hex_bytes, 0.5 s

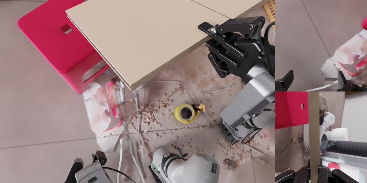R 186 278 153, -49 49 72, -25 -87 42, 16. L -75 621 -222, -27 96 5, 38 6 92, 89. Camera 921, 17 98 10, 99 -17 0

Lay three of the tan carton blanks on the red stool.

C246A2CC159E86C782FFF80080080080080080001A
